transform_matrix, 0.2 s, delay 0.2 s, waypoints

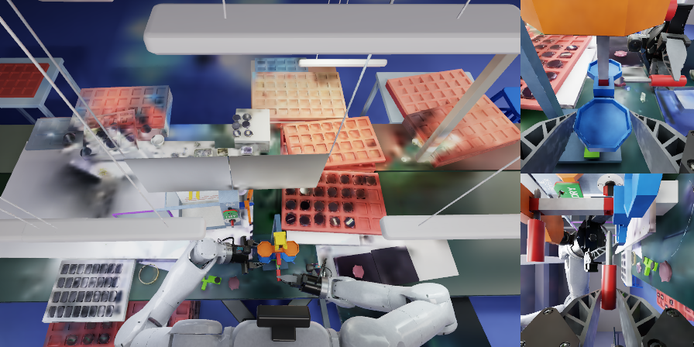R 222 -30 151, 18 98 -1, -1 0 -100, 13. L 304 34 138, 9 -86 -50, -99 -10 1, 56. Camera 30 56 1284, 49 0 -87, 1 -100 1
right matrix: 0.984 -0.006 0.176 0.222 -0.176 -0.004 0.984 -0.030 -0.005 -1.000 -0.006 0.151; gripper: 0.013
left matrix: 0.059 -0.994 0.087 0.304 -0.501 -0.105 -0.859 0.034 0.863 0.007 -0.504 0.138; gripper: 0.056

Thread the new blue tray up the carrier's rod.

right matrix: 0.986 -0.006 0.165 0.222 -0.165 -0.002 0.986 -0.029 -0.006 -1.000 -0.003 0.151; gripper: 0.000
left matrix: 0.055 -0.995 0.087 0.304 -0.503 -0.103 -0.858 0.034 0.863 0.004 -0.506 0.163; gripper: 0.015
